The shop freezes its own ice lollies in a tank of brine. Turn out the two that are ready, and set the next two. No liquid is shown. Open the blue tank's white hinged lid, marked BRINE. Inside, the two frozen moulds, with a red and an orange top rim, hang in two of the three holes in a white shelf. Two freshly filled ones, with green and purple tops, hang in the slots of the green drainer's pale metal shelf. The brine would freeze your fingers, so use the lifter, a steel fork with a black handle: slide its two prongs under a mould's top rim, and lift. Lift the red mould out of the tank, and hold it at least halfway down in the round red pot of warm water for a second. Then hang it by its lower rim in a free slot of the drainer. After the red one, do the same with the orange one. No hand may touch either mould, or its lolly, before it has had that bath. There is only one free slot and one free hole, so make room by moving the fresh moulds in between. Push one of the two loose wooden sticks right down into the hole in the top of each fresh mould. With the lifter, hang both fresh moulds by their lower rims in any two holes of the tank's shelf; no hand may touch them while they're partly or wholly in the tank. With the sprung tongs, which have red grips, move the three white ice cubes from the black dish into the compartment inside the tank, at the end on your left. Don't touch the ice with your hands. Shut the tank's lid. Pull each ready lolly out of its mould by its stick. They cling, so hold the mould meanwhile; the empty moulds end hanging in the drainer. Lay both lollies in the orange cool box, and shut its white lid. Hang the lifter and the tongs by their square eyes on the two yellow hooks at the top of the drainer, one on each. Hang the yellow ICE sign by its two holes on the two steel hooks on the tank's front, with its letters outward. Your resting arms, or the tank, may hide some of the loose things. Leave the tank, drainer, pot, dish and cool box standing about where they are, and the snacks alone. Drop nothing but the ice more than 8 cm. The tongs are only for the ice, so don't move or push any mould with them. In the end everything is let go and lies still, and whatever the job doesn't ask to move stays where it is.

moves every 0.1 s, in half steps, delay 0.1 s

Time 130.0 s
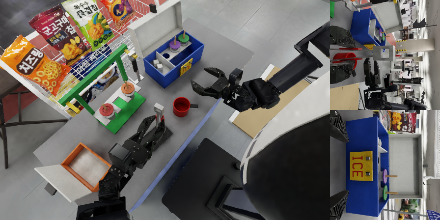C565 R533658374431517570572500570094e634594351 L496633305548520585587503451027e486583175

hold
Le507508499
L499510499500502500500
L499518499500506500500
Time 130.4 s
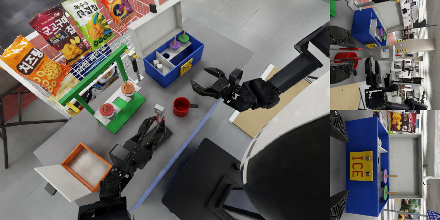C565 R533658374431517570572500570094e634594351 L496634305549520585586503450027e487585176

L497528500
L496532501e501514516
L499530501e501512513
L499526501
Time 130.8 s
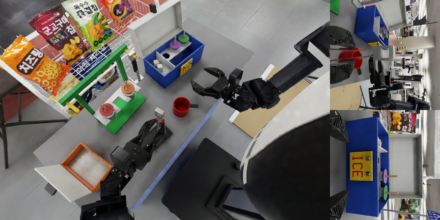C565 R533658374431517570572500570094e634594351 L496640305550520584585503448027e488588179

L499512501499500501488
L499504501499500501488
L499500501500500500490
L500500500500500500491
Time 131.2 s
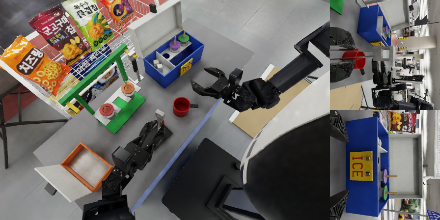C565 R533658374431517570572500570094e634594351 L496642305550520584585503448024e488588179

L500500500500500500491
hold
L500476500
L500454500
L497440508501498501490
L498440516501494501490
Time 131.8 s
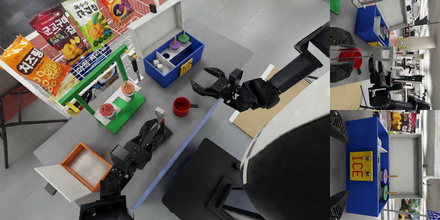C565 R533658374431517570572500570094e634594351 L496635305550521584586502449024e486585177

L501440541501486501490
L505444562501480501490
L511436589503474500490
L511434612503466500490e509542536
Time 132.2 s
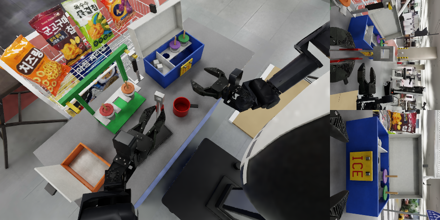C565 R533658374431517570572500570094e634594351 L495625318535522591593503464024e486585179

L516436626504466499490e517566561
L519442629504466499490
L518454633503464500490
L520456636506466500490
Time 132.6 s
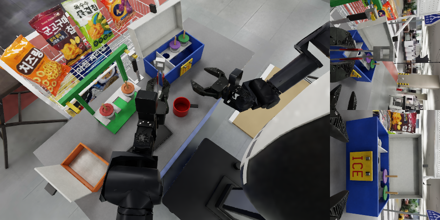C565 R533658374431517570572500570094e634594351 L496616344507522597600503492024e490597194

L522462629506468500490
L515466622503470500490e560552637
L514470595501478499490e553534610
L509472569503482497490
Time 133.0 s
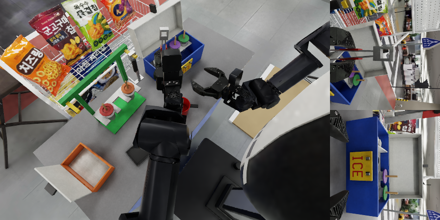C565 R533658374431517570572500570094e634594351 L499610368486521597599503514024e498607217

L502498545503488500490
L507520530500494500490
L501554513
L503566506
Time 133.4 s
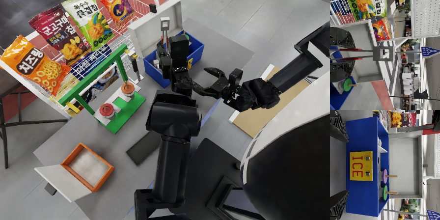C565 R533658374431517570572500570094e634594351 L499612375480519596598503520024e504609226

L501582499
L503580497e504504493
L503558497e500500497
L501538499
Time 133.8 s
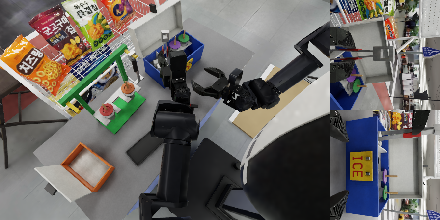C565 R533658374431517570572500570094e634594351 L500628374480521596598503520024e505610225

L499512501
L500504500
hold
hold
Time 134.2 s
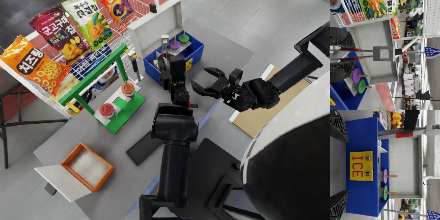C565 R533658374431517570572500570094e634594351 L499629374480521596598503520024e506610225

L503498500503500500514
hold
L503506500
L501502501499500499493
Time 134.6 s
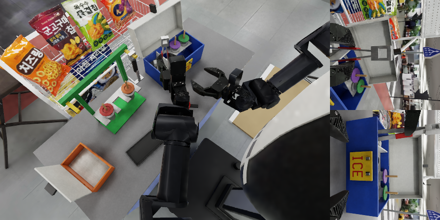C565 R533658374431517570572500570094e634594351 L499629375480520596598503520035e506610225

L500502500500500500490
L499496501501498501492
hold
hold
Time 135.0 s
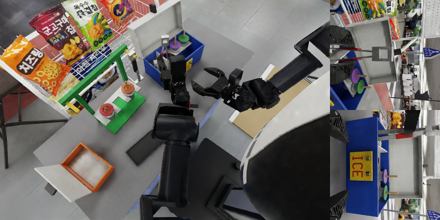C565 R533658374431517570572500570094e634594351 L499629375479520596598503521028e506611225

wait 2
L501486499
L501470499
L497438500
L491414503
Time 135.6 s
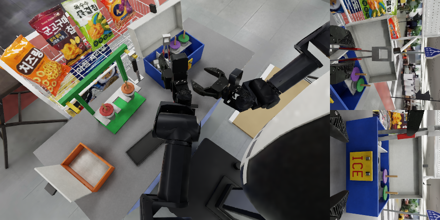C565 R533658374431517570572500570094e634594351 L501625374479522595598503520028e505610225

L491404503
L493412501
R491484508497500497460 L493438490503498500500e475488502
R484468515493500493460 L492456480503496500500e479490490
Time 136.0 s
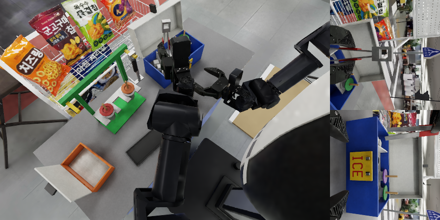C565 R533658375432519570572500570090e634591353 L500609373479521595598502521028e502609225

R466436528489500491460 L488488459500492503500
R454416536486498488464 L487502443501486501500
R440394547485498490481 L476522415500480500500
R433388551483498488490 L468528395500478500500
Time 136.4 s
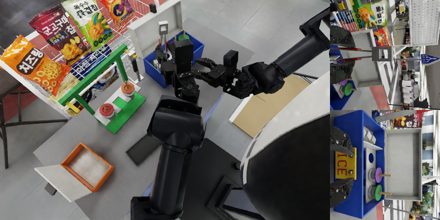C565 R527646383436535568572499569043e636579362 L497609362469520593595503531028e501609216

R424388557483498488500 L451534386500476500500
R423388564485498487500 L441536387500474500500
R421394568485498487500 L428536391500472500500e533494407
R418392574486498488500 L422536397499472499500e535492416
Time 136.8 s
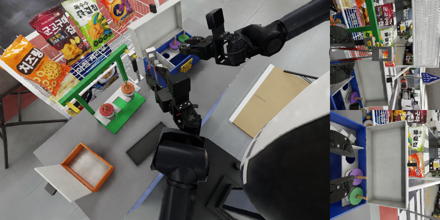C565 R513628395441553561572500569040e631566371 L484616339452519586588503548028e505608198

R420396578486500488500 L414538402499472499500
R419398581485500487500e418496524 L408534405499472501500
R429406577487502487500e411496520 L405536405499472501500
R438412574489504491500 L405536408499474501500e526486452
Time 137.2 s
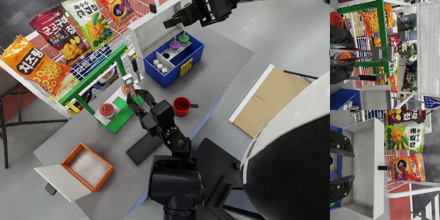C565 R499611408448567553571500570040e618562376 L466623320436519575576503565028e510606184

R454436553490502493500 L408538408499474501500e530490459
R470450541494502494500 L410536407499472501500
R486476520 L426530418497476500500
R496490507 L443522433500482500500
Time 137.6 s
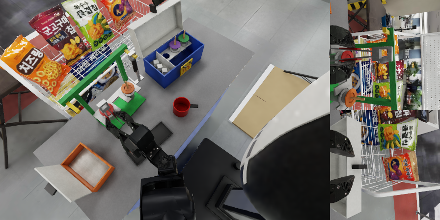C565 R492602416452572550572500570040e606560378 L449630302424520562563504577028e514603178

L454514461500488500500
L458512480499492501500e508506506
L459498504e504512518
L460498516
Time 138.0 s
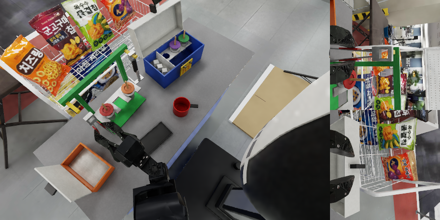C565 R492602416452572550572500570040e605559378 L441633297420520557559504581028e514603177

L474492514
L487490504
L496494501
L496494501
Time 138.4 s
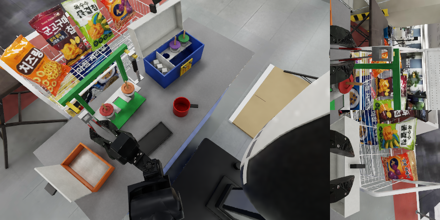C565 R492602416452572550572500570040e605559378 L438633299420520557559504581028e514604179

L496494501
L496494501
L496494501
L497496500
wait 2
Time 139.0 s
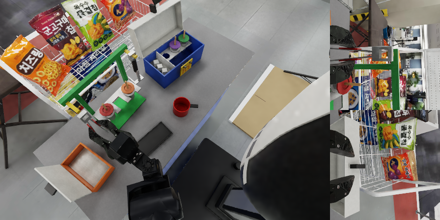C565 R492602416452572550572500570040e605559378 L438632299420519557558504581028e513605180

hold
R491516508 L491498508500500497500
R483532517 L484496515501502496500
R480542519 L476492521
R481544521 L473498518
R483544522 L474500519
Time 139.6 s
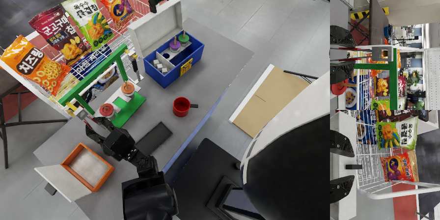C565 R488608420451572550572500570040e601561377 L434632302421521558559502580028e512605182

R484542521 L474500519
R491526511 L483508514
R500510503 L490514510
L499514504
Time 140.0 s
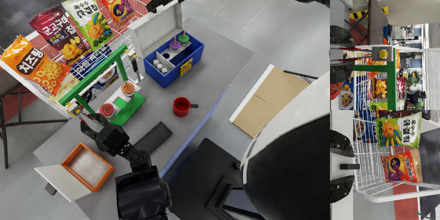C565 R486613423452572550572500570040e599563377 L430633305421521558559502581028e510606186

L499504501
hold
hold
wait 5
R500500500500500500469 L501500501500500500515
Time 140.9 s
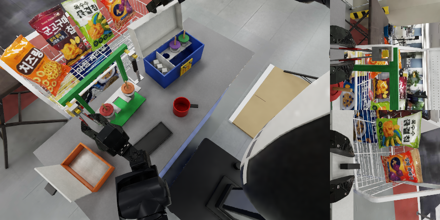C565 R486613423452572550572500570040e599563377 L430633305421520558559502581028e510607186

R500500500500500500469 L501500501500500500515
R500500500500500500477 L500502500500500500511
R500500500500500500491 L501502499500500500505
hold
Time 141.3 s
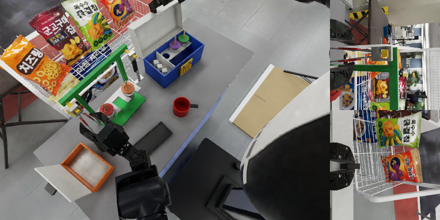C565 R486613423452572550572500570012e599563377 L429633305421520558559502581041e510607186

hold
hold
hold
R513492485503500503500 L521496485
R527482471506500506500 L541490471
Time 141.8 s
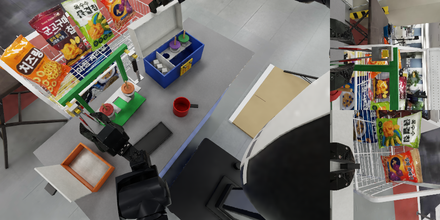C565 R487613422451571551572500569012e602563377 L431633304421520558559502581042e511606184

R545478451508498509500 L549490464
R555478441510498510500 L547492463
R560490436511500509500 L529496478
R562498435511500509500 L509502492
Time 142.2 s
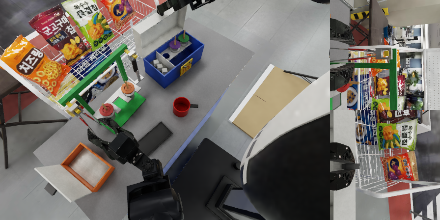C565 R497609411446564555572500569012e617562376 L440631298421520558559502581042e514604178

R562512432511498509500
R563522433511498509500
R562536435508500509500
R559546437508500509500
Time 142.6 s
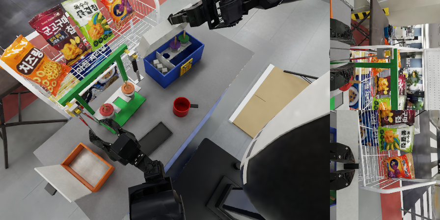C565 R509611399441554560572500570012e631561373 L440631298421520558559502581042e514604177

R556560440508500506500
R555570441508500506500
R550584446506500506500
R549594447504498504500
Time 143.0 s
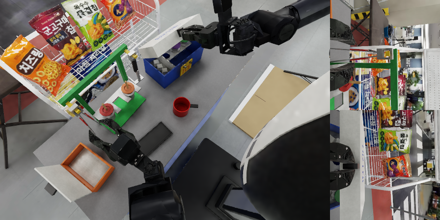C565 R518620389437542565572500569012e638565369 L440631298421520558559502581042e514603177

R539600460504500504500
R532600469506500506500e508570462
R522580482506500506500e508562465
R517564489503502503506
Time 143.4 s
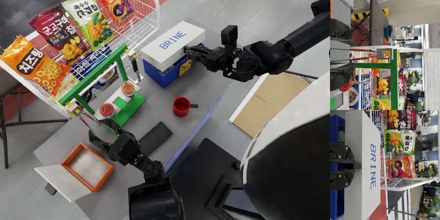C565 R524637382434536566571501570012e639574364 L440631298421520558559502581042e514603177

R509532497
R506516500
R503504503
R503504503
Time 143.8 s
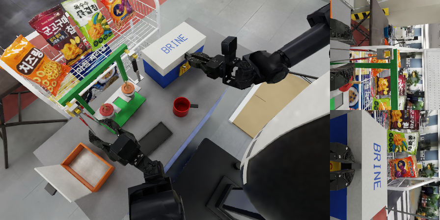C565 R525641382434535567572501570012e639578361 L440631298421520558559502581042e514603177

R503504503
R503504503
R503502503
R503502503
R503502503
R503502503
R503502503
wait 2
R501502501501500499518 L503502506503510500480
R501502501501500499518 L507504510504522501480
R514494486500500500514 L507514510506534503485
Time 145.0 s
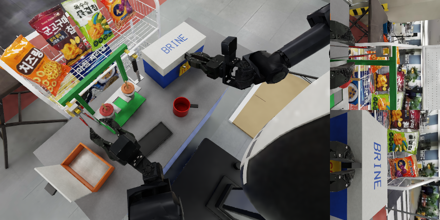C565 R526642383435535568572500569024e640578361 L441631300426518565566501575029e512602175

R522482468499498501506 L510516513508544506494
R521484452499496501540 L507520510508548506500
R514484448500494503539 L507522513508548506500
R493494438500488503529 L501514513507544507500
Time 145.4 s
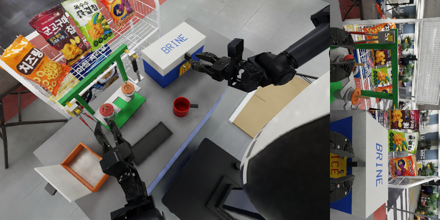C565 R530639376434534567571500570056e641577361 L445633304454510588589498546023e508598173

R473500429501482504512 L501512513506540506500
R445504409500476508500 L494506520506528503500e488518534
R430508398501472510500 L490504527506516503500e495522538
R410506404504470510500 L490500535504506501500
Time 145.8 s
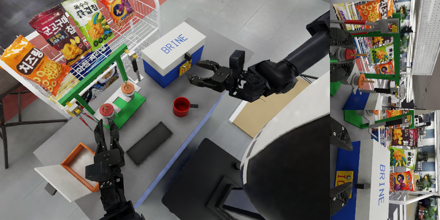C565 R521640359423530556559501580067e639583357 L446636307476505597597499525023e504599178

R398506412504470510500 L487500538
R390500423504470510500e454558472 L495496527
R387502429504470510500e450554471 L497496511
R384500440504472510500
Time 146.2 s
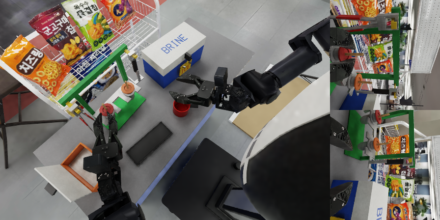C565 R499642342411524538540503592067e629594352 L444636312476505597597499524023e503601182

R381502443504470510500
R378498443505470511500
R382502442505470511500
R388502439504472510500
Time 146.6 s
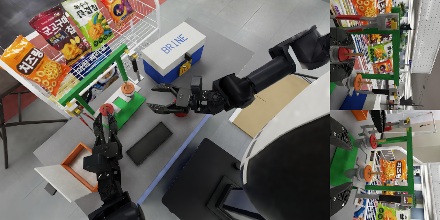C565 R475644329403517518518503598067e614602347 L444636312476505597597499524023e503601182

R395502443506474509500
R413500453506478509500e433520465
R430500468504486504500e445516467
R445502486501494501500
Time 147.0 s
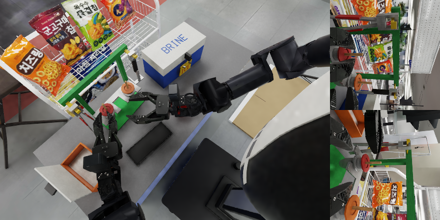C565 R457646319401513503503501600067e600607342 L444636312476505597597499524023e503601182

R449496494
R469494499
R486492497
R496492496
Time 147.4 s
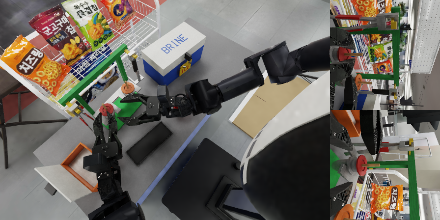C565 R452647319401513503503500600067e594608339 L444636312476505597597499524023e503601182

R496490493
R496488493
R496490493
R496492496
R497494497
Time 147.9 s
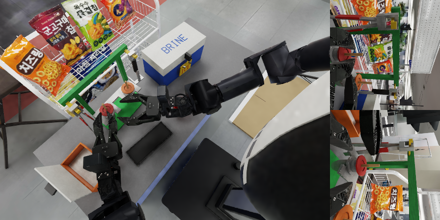C565 R451646318401512502502500600067e594608339 L444636312476505597597499524023e503601182

hold
hold
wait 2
R484502501 L495502518
R467502501 L489502538
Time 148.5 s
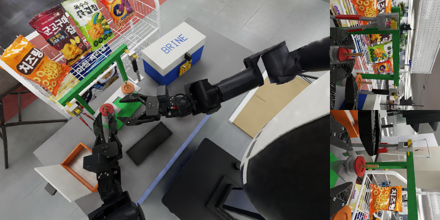C565 R450646318401512502502500600067e592608338 L444636313476505597597499524023e503602184

R459502504 L489498549
R456504506 L489496549
R459506506 L494496528500502500477
R462506506 L497496508501502501477
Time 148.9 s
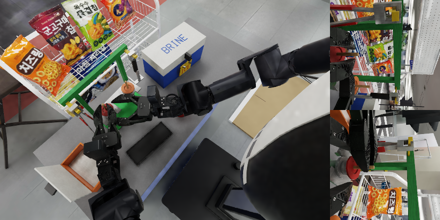C565 R441645318401512502502500600067e585607335 L442636322476505597597499524016e501604190

R480506505499502499460 L497500500500500500485
R494504506500502500460 L500500500500500500494
R501506504500500500460 L501500499500500500494
R503506500499500499460 L503500500500502500494
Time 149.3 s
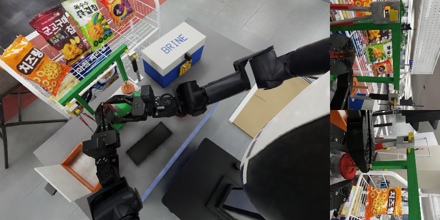C565 R438645318401511502502500600055e582607334 L442636322476505597597500524007e501604191

R503506500499500499460
R503506500501500499460
R503506500
R501504501
R501504501
R501504501
R501504501
R501504501
R501504501
R501504501
R501504501
R501504501
R501504501
R501504501
R501504501
R501504501 L500490500
R501504501 L500478500
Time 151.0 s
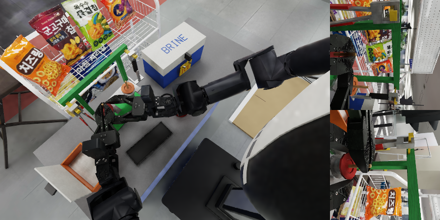C565 R438645318401512502502500600055e582607334 L442636322477506597597500523007e500604190

R501504501 L500452500
R501504501 L500432500
R501504501 L501420501
R501504501 L501420501
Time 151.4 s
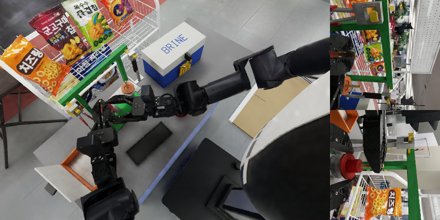C565 R438645318401512502502500600055e582607334 L442626322477506597597499523007e498600186

R501504501 L500428500
R501504501 L497436497
L490466496e502494490
L490486496e507504499
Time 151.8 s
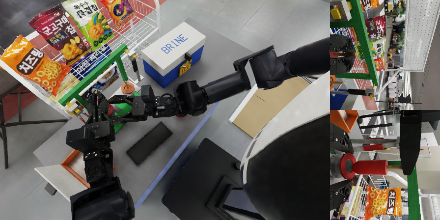C565 R438645318401512502502500600055e582607334 L443614323478505597598500522007e496597182

L493500496
L490496496
L492496497
L492496497
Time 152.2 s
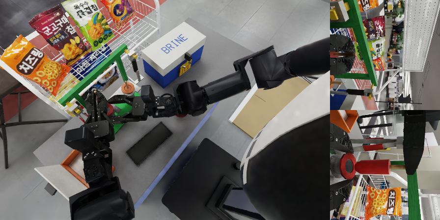C565 R438645318401512502502500600055e582607334 L443614322478505597597500522007e497598182

L493498498
L496498499
hold
hold
